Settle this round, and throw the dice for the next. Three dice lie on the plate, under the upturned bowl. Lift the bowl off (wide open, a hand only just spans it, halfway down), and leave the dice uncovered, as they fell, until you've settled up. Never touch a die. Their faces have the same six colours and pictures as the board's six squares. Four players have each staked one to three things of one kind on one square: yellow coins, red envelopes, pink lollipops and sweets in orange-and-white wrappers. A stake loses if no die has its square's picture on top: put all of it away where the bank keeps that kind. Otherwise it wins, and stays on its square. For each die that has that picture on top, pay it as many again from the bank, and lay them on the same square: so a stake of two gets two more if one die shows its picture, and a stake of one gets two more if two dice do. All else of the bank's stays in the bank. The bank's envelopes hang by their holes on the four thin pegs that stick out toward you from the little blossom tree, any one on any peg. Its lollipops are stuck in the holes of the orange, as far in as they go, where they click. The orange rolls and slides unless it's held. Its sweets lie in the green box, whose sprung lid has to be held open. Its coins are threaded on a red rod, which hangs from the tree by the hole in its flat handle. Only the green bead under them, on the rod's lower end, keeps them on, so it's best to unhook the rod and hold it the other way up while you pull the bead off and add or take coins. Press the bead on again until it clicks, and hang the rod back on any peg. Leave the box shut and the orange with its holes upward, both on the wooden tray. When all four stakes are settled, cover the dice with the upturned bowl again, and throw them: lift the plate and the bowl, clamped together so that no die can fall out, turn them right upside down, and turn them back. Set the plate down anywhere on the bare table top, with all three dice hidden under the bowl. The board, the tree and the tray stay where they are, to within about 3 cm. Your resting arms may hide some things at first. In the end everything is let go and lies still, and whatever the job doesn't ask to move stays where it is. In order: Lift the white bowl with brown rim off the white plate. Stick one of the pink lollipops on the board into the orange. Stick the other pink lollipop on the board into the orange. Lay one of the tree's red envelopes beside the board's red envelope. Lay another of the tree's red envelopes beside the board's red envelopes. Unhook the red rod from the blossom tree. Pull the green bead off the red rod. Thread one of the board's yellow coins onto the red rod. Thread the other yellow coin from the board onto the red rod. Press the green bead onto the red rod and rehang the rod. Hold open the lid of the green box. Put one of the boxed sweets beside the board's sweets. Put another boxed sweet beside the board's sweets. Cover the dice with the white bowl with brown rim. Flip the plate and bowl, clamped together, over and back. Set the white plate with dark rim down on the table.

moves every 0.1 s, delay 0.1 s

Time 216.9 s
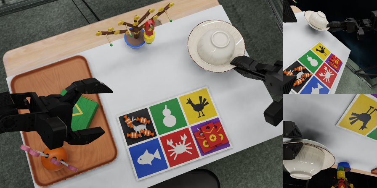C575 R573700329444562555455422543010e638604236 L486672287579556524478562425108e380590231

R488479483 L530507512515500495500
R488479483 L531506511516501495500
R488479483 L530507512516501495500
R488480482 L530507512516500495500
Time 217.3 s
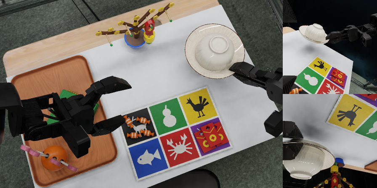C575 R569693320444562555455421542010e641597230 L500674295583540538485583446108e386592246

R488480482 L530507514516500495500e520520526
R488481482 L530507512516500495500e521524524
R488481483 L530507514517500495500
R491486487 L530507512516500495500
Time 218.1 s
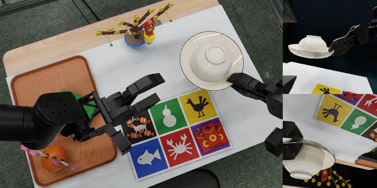C575 R564685311444561555456421542010e644590224 L520677306586512550496599484108e403606264

R498496501 L512503506507500498500
R498496501 L510502504505500498500e508513501
R497496501 L507502504504500499500e505511499
R498497502 L505502503
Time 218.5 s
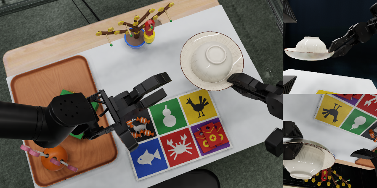C575 R564684310443561555456421543010e644590223 L524678309586504550498600494108e408611266

R499497502 L506501503503500499500
R499498501 L507501503504500499500
L507502503504500499500
L505501502
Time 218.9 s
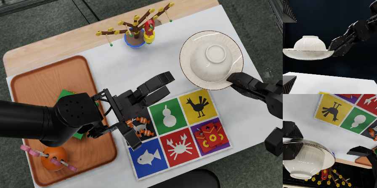C575 R564684311443561555456421542010e644590223 L527678310586501550500600499108e410613267

L502501501
hold
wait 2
L506500502
L511500505
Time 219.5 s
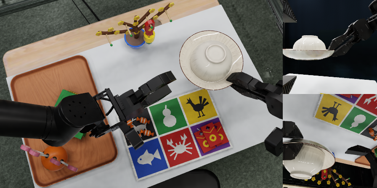C575 R564684311443561555456421542010e644590223 L528678311586500550500600500108e412614268

L521499512
L529499517
L521498511
L519499510
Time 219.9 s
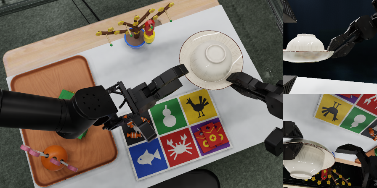C575 R564684311443561555456421542010e644590223 L537677316586500550500600500108e419616272

L523501513
L522497511
L517499510e512508501
L515501509e511508500
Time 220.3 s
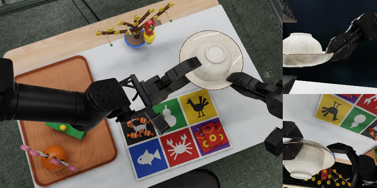C575 R564684311443561555456421542010e644590223 L545677321586501550499600500108e425617274

L514500508
L509500505
L507500504
L507501504
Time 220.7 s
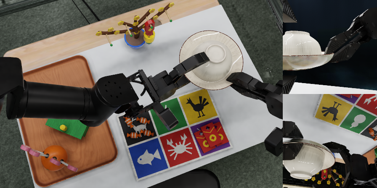C575 R564684311443561555456421542010e644590223 L549677324586500551500600500108e428619275

L507501504
L507501503
L505501502
L505500502
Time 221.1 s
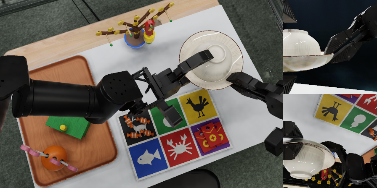C575 R564684311443561555456421542010e644590223 L552677325586500550500600500108e431620275

L505501503
L504500502
hold
L500501500500500500460
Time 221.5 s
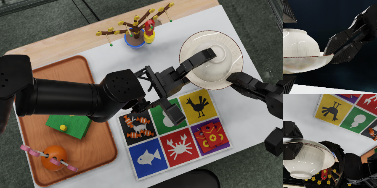C575 R564684311443561555456421542010e644590223 L553677326586500551500600500108e432620275

L500501499500500500460
L500500499500500500460
L500500499500500500460
L500500499500500500460
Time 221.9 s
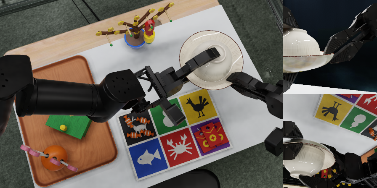C575 R564683311443561555457421542010e644590223 L553677326586500551500600500078e432620275

L500500499500500500460
L500500499500500500460
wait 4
R500501500500500500514
R500501500500500500514
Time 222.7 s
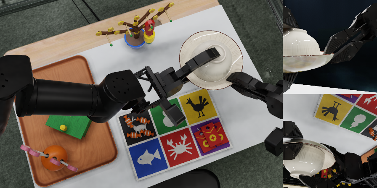C575 R563683311443561555457420542011e644590223 L553677326586500551500600500078e432620275

R501501500500500500512
R502502499500501500505 L501498501
R502502499 L501497502
R501503498 L501498502
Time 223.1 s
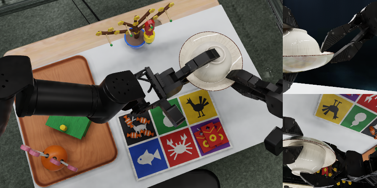C575 R563683311443560556457420542023e644590224 L553678325586501551499600499078e432620275

R501503497 L501498501
R501502498 L500498501
R502499496 L500498501
R504495495 L500498501
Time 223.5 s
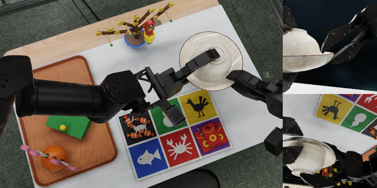C575 R564683311443560556457420542023e644589223 L553678325586501551499600499078e432620275

R508489491 L500498501
R511485488
R508489493
R507492493
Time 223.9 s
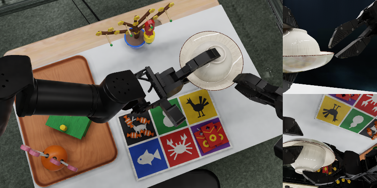C575 R568679307443561556457420543023e645583219 L553677326586500551500600500078e432620275

R508492491
R510494491
R507496492
R504497494
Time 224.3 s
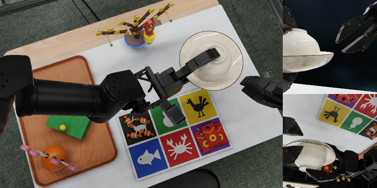C575 R571676304443560556457420542023e645579216 L553677326586500551500600500078e432620275

R504499494 L500500500497500498490
R504500494 L500500500494500496490
R505500494 L500502501493500496490
R505500494 L499502500492500496490
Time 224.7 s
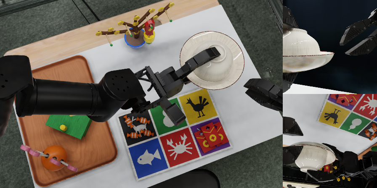C575 R573675302443560556458420543023e645578214 L554677326586500550504600493078e432621275

R504501495 L499502500494500497490
R502501497 L500502500481500490490
L500502500465500482490
L499501501460499478490
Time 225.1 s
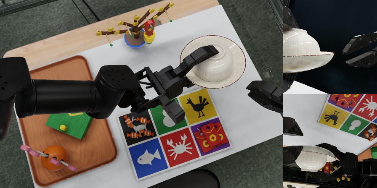C575 R574675301443560556458420543023e645577214 L554677325587500550520591464078e432625272

L498502502458499477490e504530480
L499503499458500477490e507533476
L499501499458499476490
L500501499458499476490
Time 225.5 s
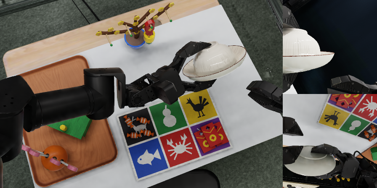C575 R574675301443560556457420542023e645577214 L553677327586501551546541422078e434635265

L501501497458500476490
L502500495458501475490
L502498494458501475490e498520475
L504497493459501475490e496518476
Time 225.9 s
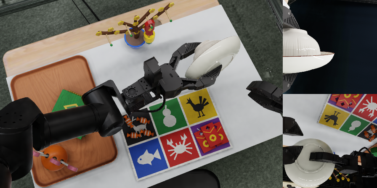C575 R574676301443560556457420542023e645577214 L553679327586502551549470418078e435643257

L502494496459499475490
L502495496459500475490
L503494494459501474490
L502494496460500476490
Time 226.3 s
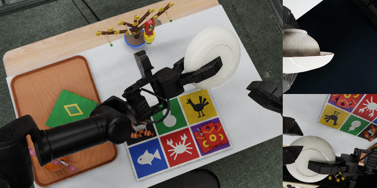C575 R574676301443560556457420542023e645577214 L553679327586502551527413458078e434647250

L502493496462500477490e498510481
L502492497473500482490e500509483
L500494499482500487490
L501495498492500493490
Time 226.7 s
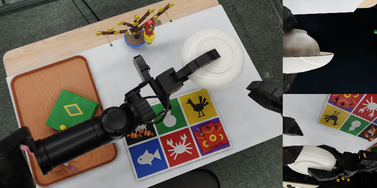C575 R574676301443560556457420542023e645577214 L553678326586502551503400499078e433650245

L502496497499500497490
L502497497
L502497497
L502497497507500502490
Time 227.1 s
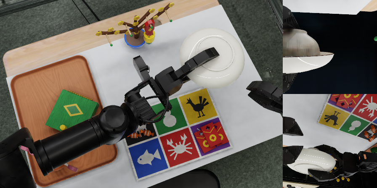C575 R574676301443560556457420542023e645577214 L553678326586501551502400500078e433650245

L502497497513500506490
L502499498525501513490
L501499499536501519490
L501499499540500522490
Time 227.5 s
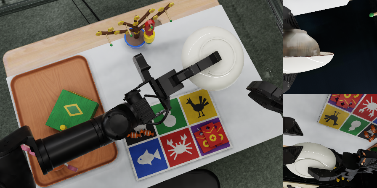C575 R574676301443560556457420542023e645577214 L553677326586500551522409464078e433649247

L502500498541500523490e506499504
L502500499541501522490e507499504
L499500502541500521490
L499500502542500522490
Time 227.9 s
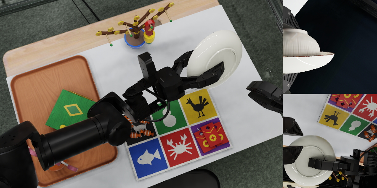C575 R574676301443560556457420542023e645577214 L553678326586501551545452425078e435648249

L500499500542500523490
L500498500541500522490
L499497500541501522490e495489513
L499498501541501523490e491488511
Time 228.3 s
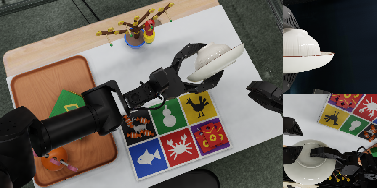C575 R574676301443560556457420542023e645577214 L554678325586501551550523416078e435644256

L499496503541500522490
L501493502542501521490
L502495498541501521490
L502496498540501521490
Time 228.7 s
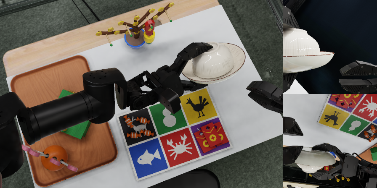C575 R574676301443560556457420542023e645577214 L553679327586501552525587457078e430637261

L502495496539501521490
L502496497528501515490e495497500
L502498496517501509490e498501498
L500500499508500504490
